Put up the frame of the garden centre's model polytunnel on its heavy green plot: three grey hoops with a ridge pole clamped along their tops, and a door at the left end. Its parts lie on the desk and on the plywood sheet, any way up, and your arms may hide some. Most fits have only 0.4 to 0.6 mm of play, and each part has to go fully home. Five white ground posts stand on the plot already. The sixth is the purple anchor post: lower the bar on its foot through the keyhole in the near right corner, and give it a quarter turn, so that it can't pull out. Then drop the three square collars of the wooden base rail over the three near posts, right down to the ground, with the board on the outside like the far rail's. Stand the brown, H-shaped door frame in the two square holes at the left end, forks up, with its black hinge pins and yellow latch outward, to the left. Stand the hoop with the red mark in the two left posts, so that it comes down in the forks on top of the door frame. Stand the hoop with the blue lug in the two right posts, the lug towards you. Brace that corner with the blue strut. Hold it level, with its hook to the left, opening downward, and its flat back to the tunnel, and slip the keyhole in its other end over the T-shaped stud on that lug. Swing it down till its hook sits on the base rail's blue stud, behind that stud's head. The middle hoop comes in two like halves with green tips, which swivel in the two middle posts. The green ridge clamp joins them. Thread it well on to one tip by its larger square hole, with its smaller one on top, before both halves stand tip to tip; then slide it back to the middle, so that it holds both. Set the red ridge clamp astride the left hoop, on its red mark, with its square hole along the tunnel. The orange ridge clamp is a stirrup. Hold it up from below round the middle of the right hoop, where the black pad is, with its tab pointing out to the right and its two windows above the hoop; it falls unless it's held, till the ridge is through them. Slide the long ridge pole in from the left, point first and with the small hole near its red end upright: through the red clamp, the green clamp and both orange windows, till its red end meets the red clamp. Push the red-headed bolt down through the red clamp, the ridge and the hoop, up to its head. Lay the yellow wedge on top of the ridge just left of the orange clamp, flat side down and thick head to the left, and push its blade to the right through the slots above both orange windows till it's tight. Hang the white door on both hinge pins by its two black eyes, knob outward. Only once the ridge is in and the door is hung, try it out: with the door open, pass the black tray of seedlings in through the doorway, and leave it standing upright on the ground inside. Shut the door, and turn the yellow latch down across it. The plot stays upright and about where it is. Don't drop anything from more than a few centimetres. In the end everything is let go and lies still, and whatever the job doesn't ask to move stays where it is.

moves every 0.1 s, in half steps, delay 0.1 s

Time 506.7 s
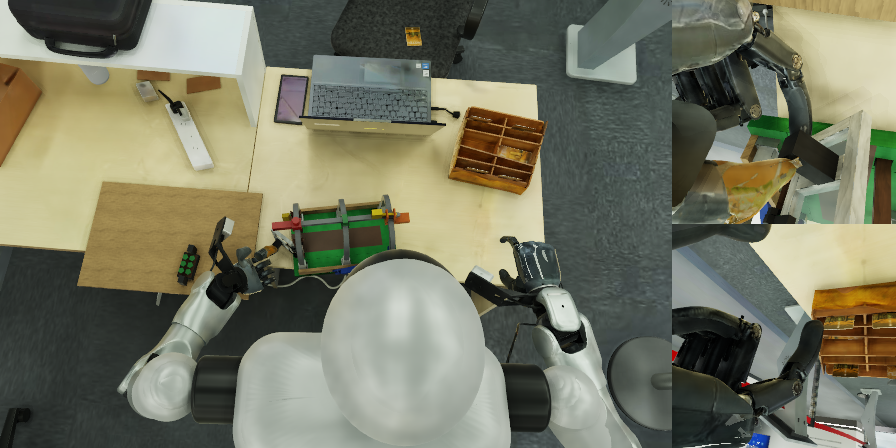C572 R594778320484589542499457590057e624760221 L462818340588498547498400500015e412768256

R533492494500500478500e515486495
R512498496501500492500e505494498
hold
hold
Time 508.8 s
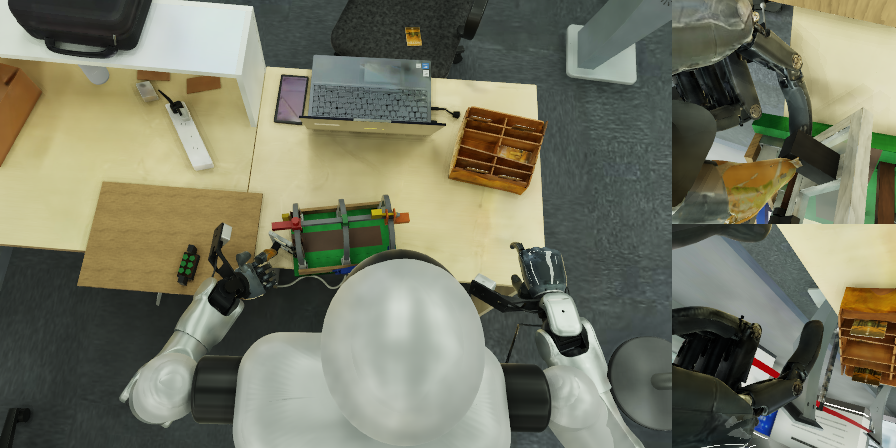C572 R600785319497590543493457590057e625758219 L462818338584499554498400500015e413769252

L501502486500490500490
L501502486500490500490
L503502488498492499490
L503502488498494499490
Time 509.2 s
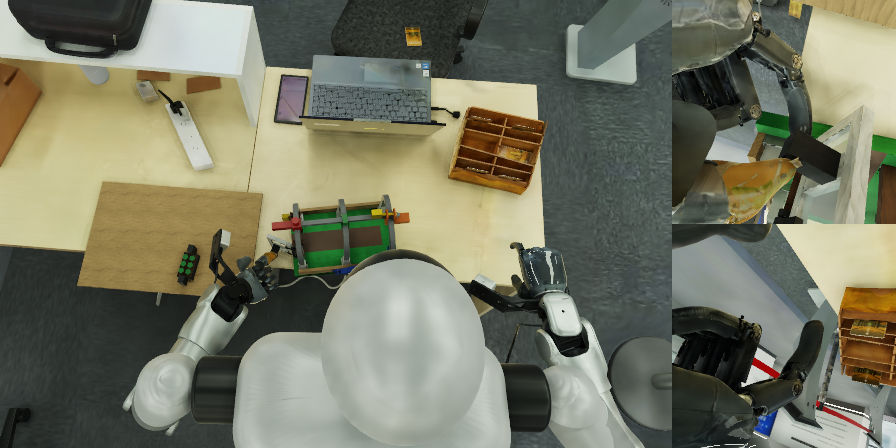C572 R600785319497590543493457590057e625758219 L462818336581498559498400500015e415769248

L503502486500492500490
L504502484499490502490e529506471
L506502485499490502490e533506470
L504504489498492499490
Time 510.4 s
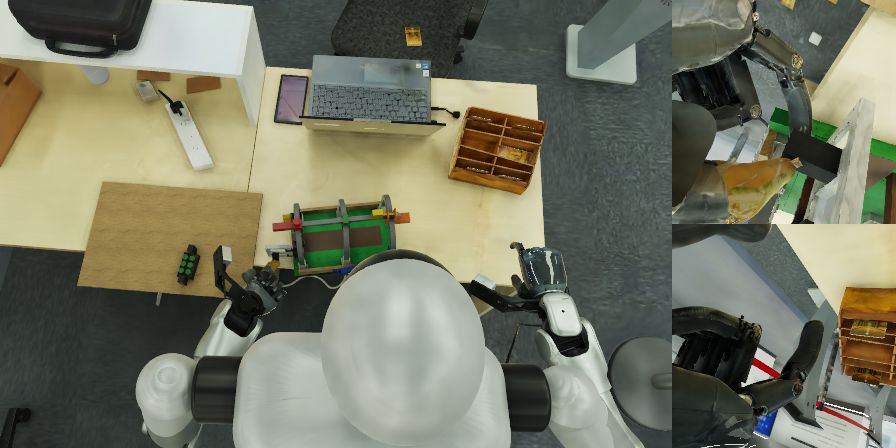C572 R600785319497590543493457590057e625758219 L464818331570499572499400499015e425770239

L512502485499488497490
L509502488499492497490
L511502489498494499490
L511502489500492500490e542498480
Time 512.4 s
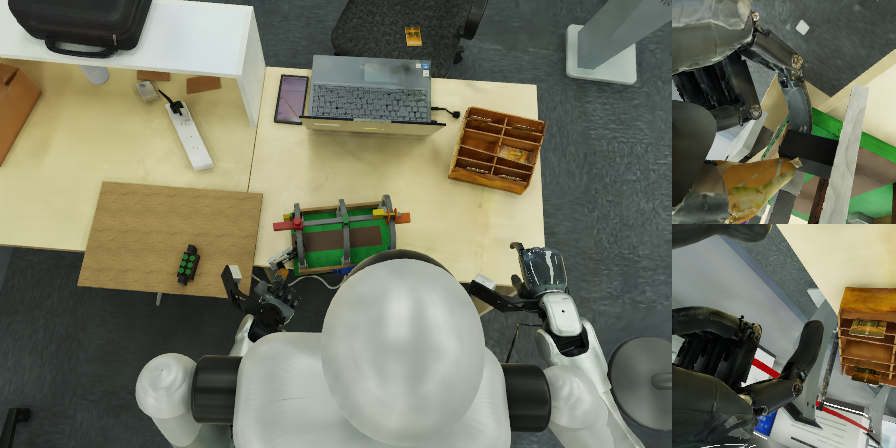C572 R600785319496590543493457590058e625758219 L469818326553499585499400500015e442770230

L503500497
hold
hold
hold
L500500500500500500507
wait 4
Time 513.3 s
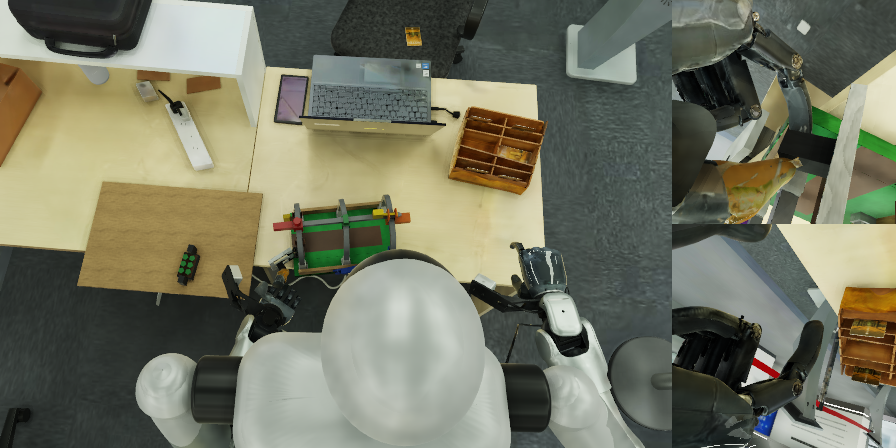C572 R600785319496590543493457590058e625758219 L469818325553499585499400500015e442769230

L500500500500500500514
hold
L500500500500500500493
L497500501500500500490
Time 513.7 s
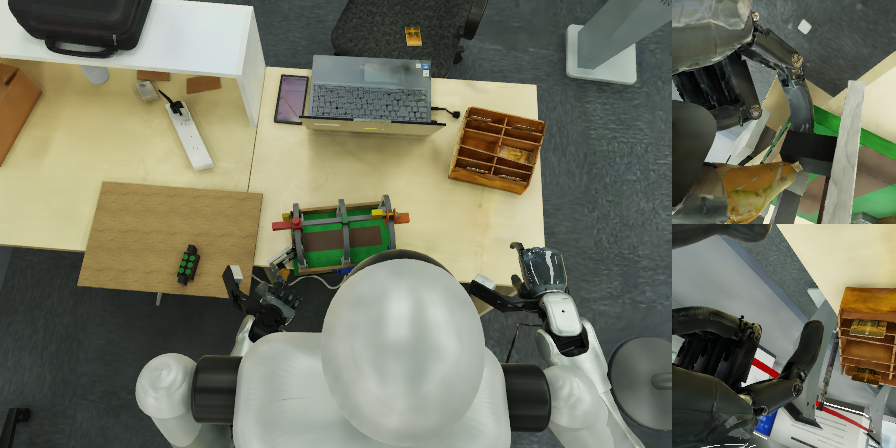C572 R600785319496590543493457590058e625758219 L469818325554499584499400500019e442769230

L497500501500500500495
hold
hold
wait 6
L500500500500500500527
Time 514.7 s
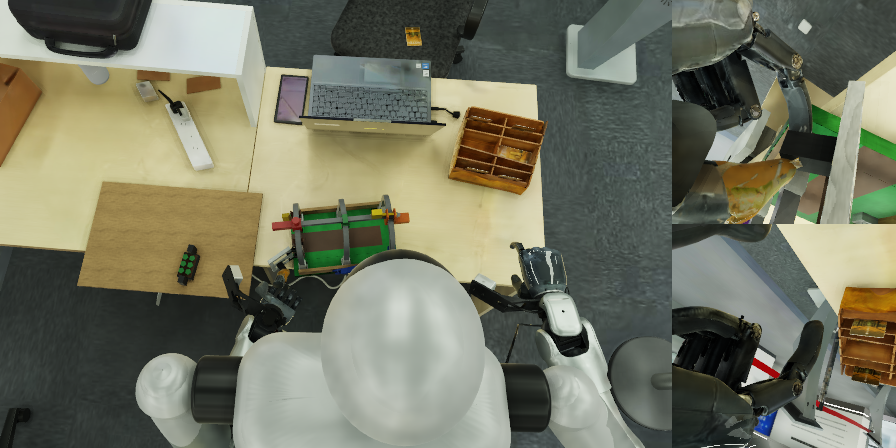C572 R600785319496590543493457590058e625758219 L469818325554499584499400500015e442769230

L500500500500500500527
L500500500500500500515
L500500500500500500505
hold
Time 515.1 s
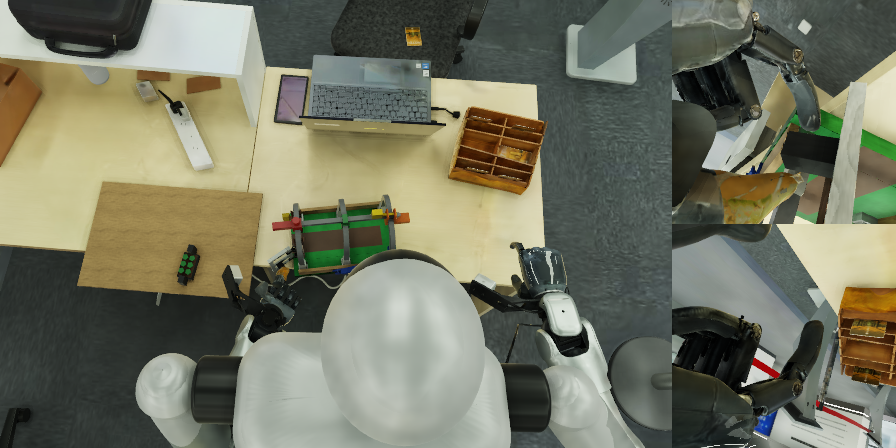C572 R600785319496590543493457590058e625758219 L469818325554499584499400500033e442769230

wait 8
L491490486
L483482472
L462474466502508501478
L445466465506516502478
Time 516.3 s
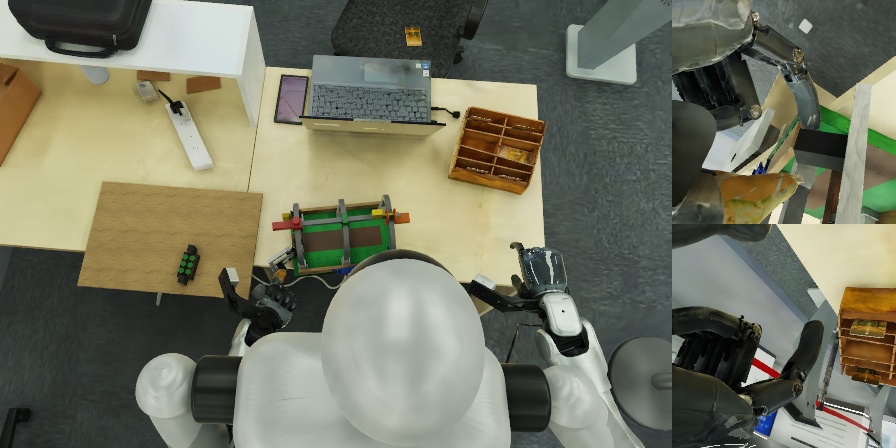C572 R600785319496590543493457590058e625758219 L467815323554498584498400499031e439768227

L428462493515532506480
L423464515519546506493e390486512
L424468528522550509500e382486537
L437472529522550509505
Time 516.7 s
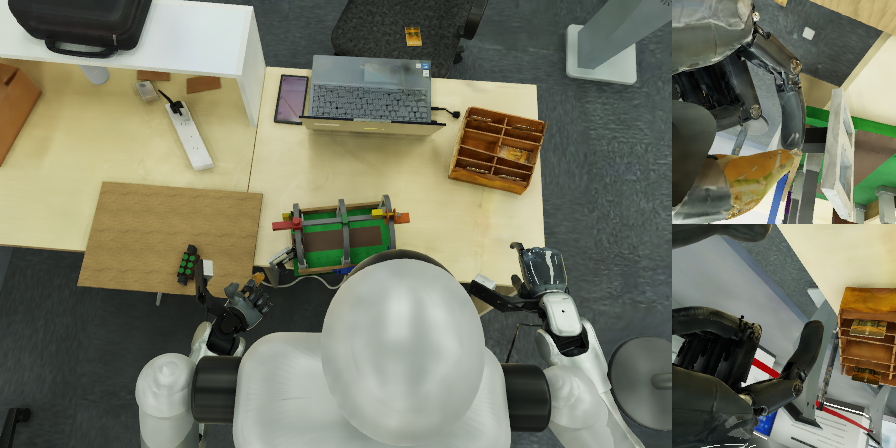C572 R600785319496590543493457590058e625758219 L454807322573490567497401488003e422765226

L454480529524552510505
L464484531524550510505
L484494530523550507500e420476587
L499500530523550507500e434478596
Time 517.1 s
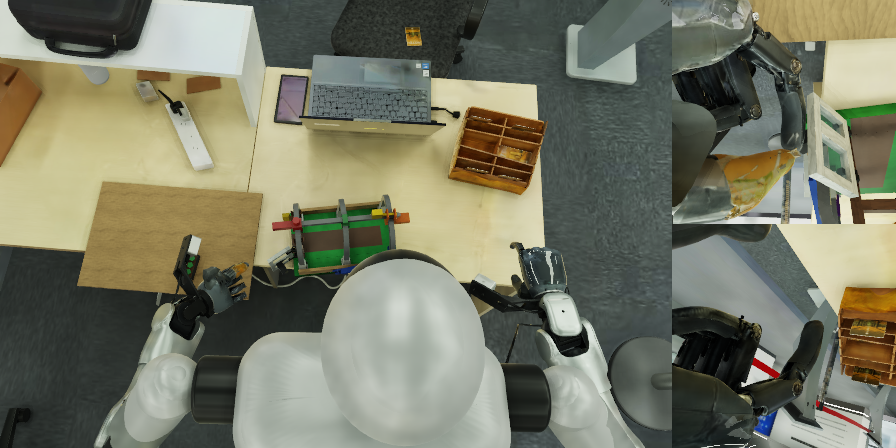C572 R600785319496590543493457590058e625758219 L447804327593484534493404474003e405762237

L509506532524550510500
L523508533525548508500
L545514533526548506500
L558518534525548503500e529506611
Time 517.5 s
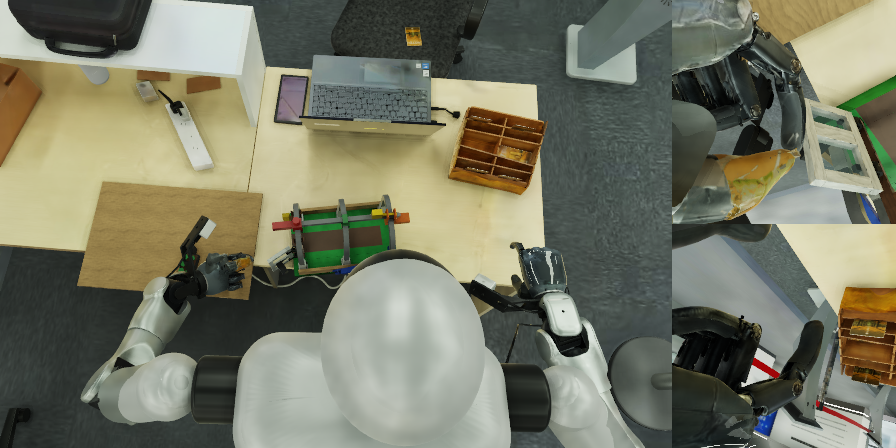C572 R600785319496590543493457590058e625758219 L451807331599486496486408463003e399761255

L541506527515528500500e518500574
L511494522508506501500
L502496505
hold
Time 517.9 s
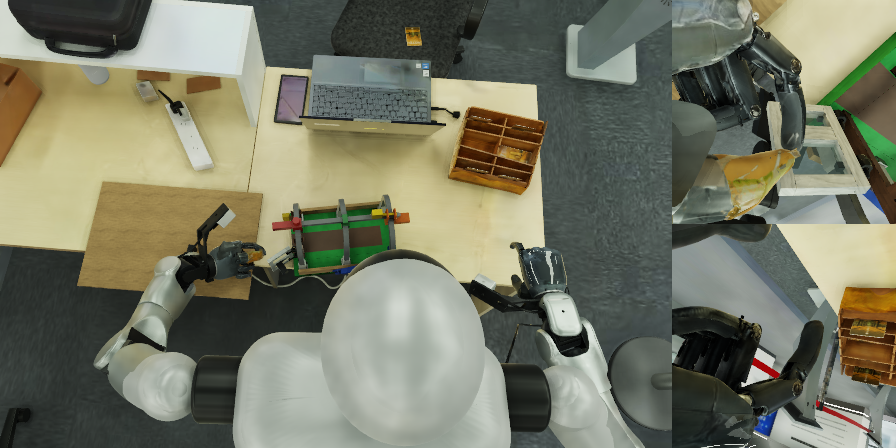C572 R600785319496590543493457590058e625758219 L457808335597488479480412457003e402761268

hold
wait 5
L503500497
L507498494
L509498493
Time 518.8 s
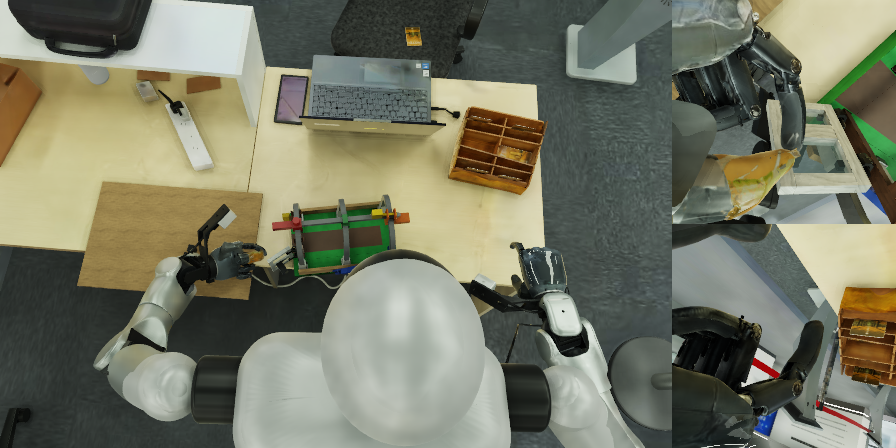C572 R600785319496590543493457590058e625758219 L458808334597488479480412457003e402761267

L506500496
L505502498e493494508
L508504497e492492510
L506502500
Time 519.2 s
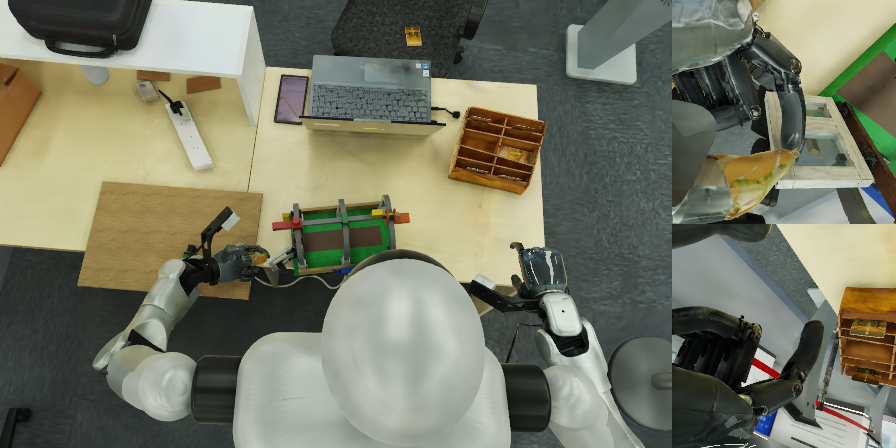C572 R600785319496590543493457590058e625758219 L460809333597488479480412458003e401761267

L506500502
L507498498
L510500497
L511502494
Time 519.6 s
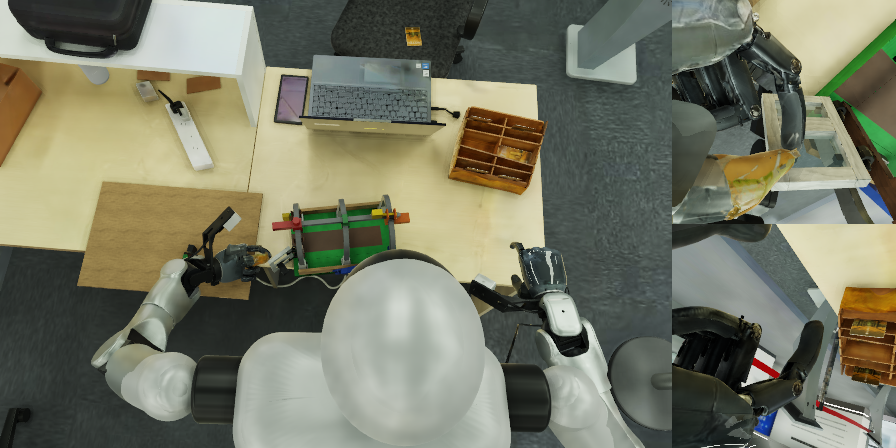C572 R600785319496590543493457590058e625758219 L460809333597489479480412457003e401761267

L510502491
L508500490
L508500490
L505500493e492494503
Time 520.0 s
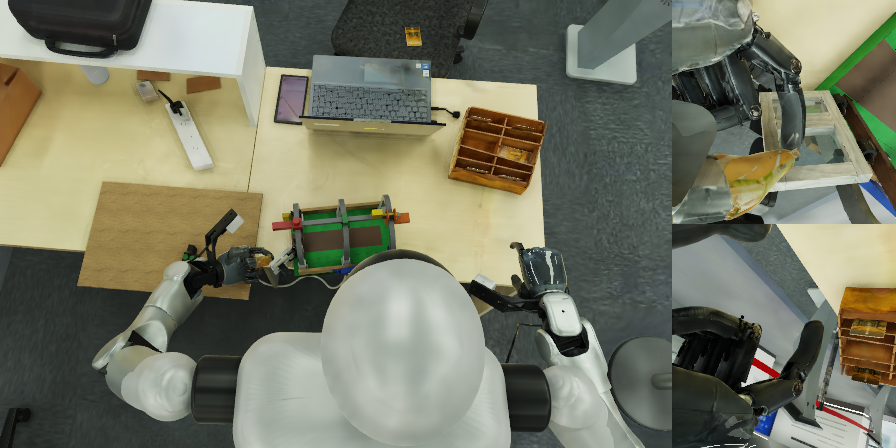C572 R600785319496590543493457590058e625758219 L462809332597489479480412457003e401761266

L506500491e492494503
L502498494
L503498493
L503502493
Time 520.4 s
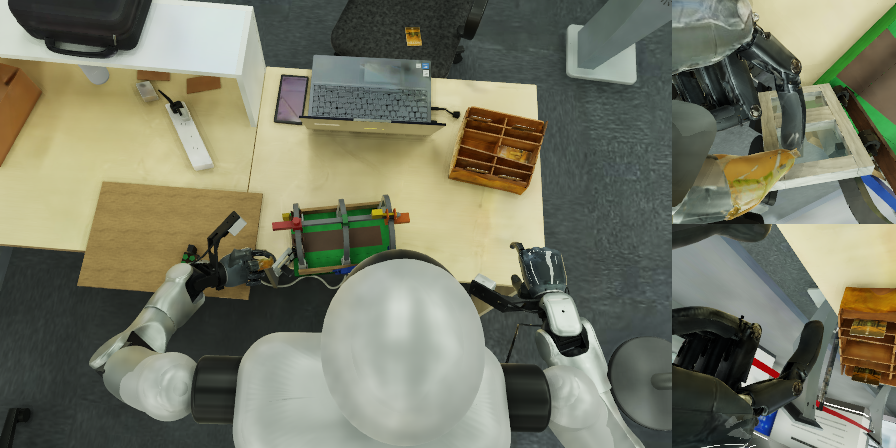C572 R600785319496590543493457590058e625758219 L463809330597488479480412457003e400761266

L503502493
L506500491
L508500490
L505500493
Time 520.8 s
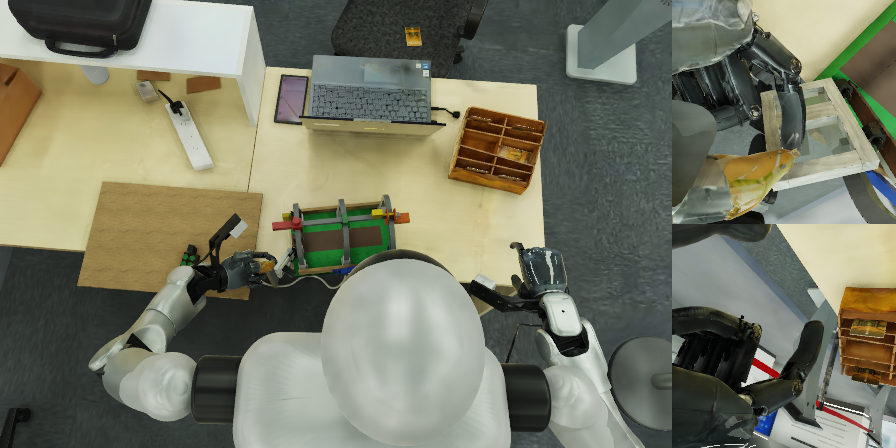C572 R600785319496590543493457590058e625758219 L464809329597488479480412457003e400761265

L505500493
L506500491
L506500490
L504498489
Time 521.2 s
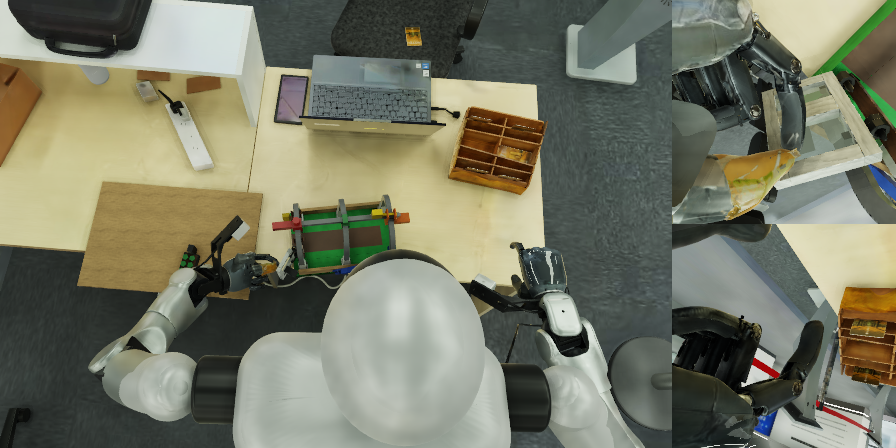C572 R600785319496590543493457590058e625758219 L466809327597488479480412457003e400761263

L504494491
L502494490
L500496494
L500496494
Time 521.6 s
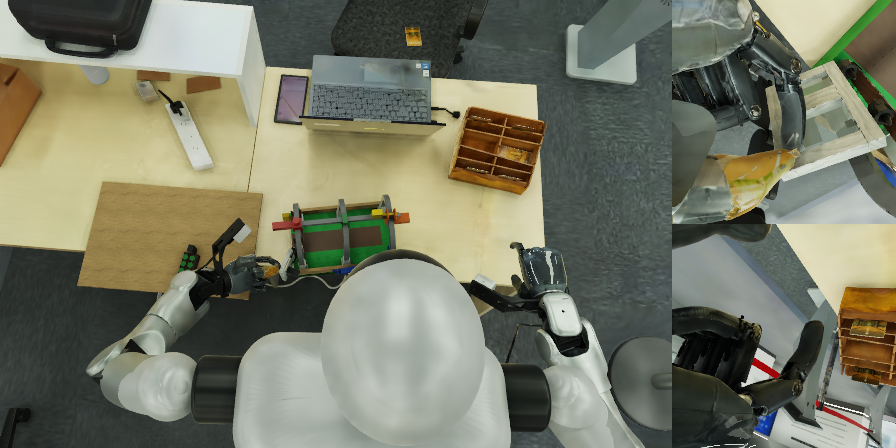C572 R600785319496590543493457590058e625758219 L467808325597488479480412457003e399760262

L500494494
L501494492
L501496492
L500496494
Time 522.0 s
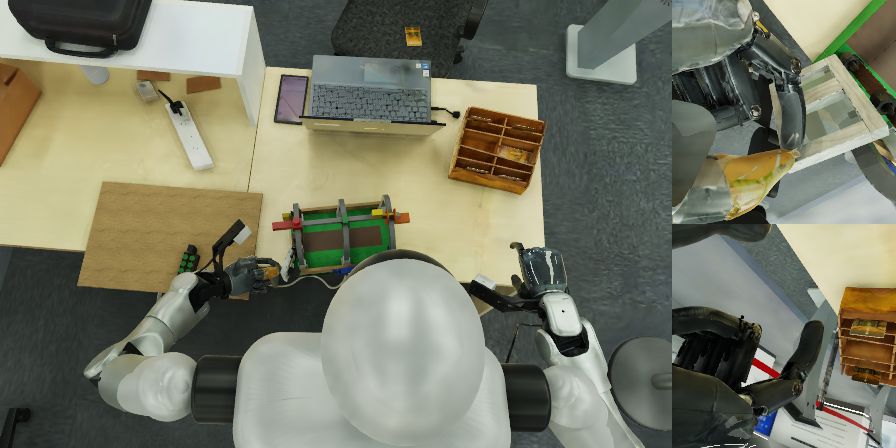C572 R600785319496590543493457590058e625758219 L467806324597488479480412457003e398760261

L500496496e490492503
L501496496e490492504
L500496500
hold
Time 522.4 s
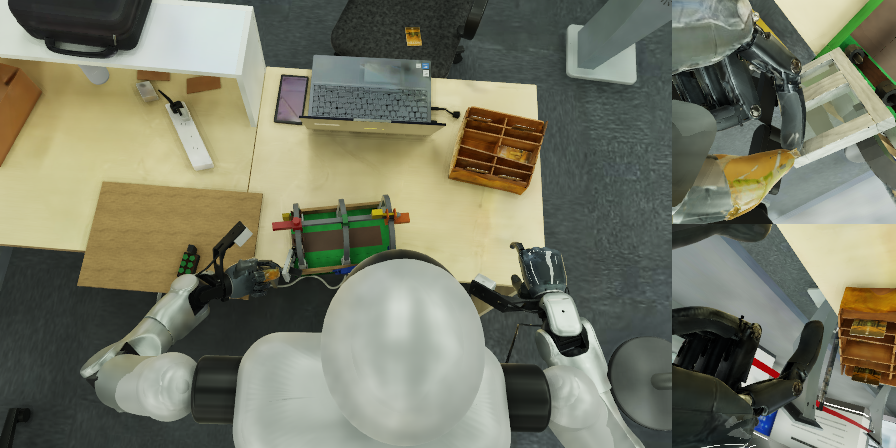C572 R600785319496590543493457590058e625758219 L467806323597488479480412457003e397759261

hold
hold
L483496504
L469494507
L445494502506486522521
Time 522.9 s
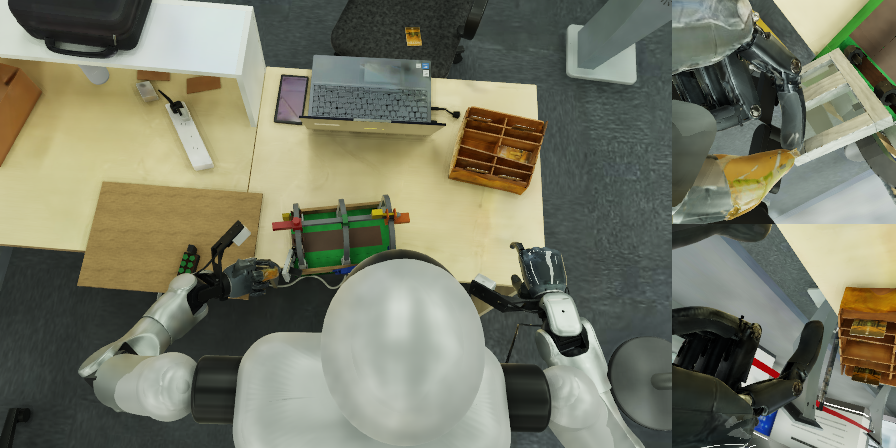C572 R600785319496590543493457590058e625758219 L466805323597488478480412457003e395758260

L431496496512474541521
L426500481511472548518
L425504477511472548510
L427504478512472546506
